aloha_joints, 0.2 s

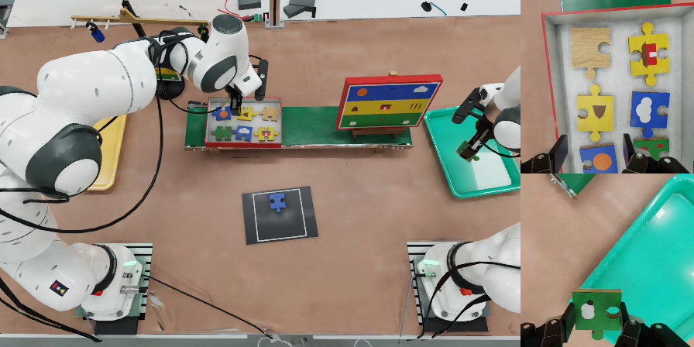R joints 42 -29 -52 -157 -35 125 -27, 333 -585 150, -13 -7 -99, 72 -69 -5, 50. L joints -34 26 -5 -103 4 129 55, 511 125 145, 0 2 -100, -100 9 0, 62. Camera -39 29 1042, 32 3 -95, -1 -100 -3
[-0.593, 0.450, -0.082, -1.798, 0.068, 2.243, 0.953, 0.70, 0.731, -0.504, -0.905, -2.739, -0.608, 2.180, -0.477, 0.57]

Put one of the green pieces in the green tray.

[-0.596, 0.492, -0.092, -1.759, 0.061, 2.252, 0.953, 0.69, 0.753, -0.361, -1.007, -2.643, -0.607, 2.224, -0.523, 0.12]
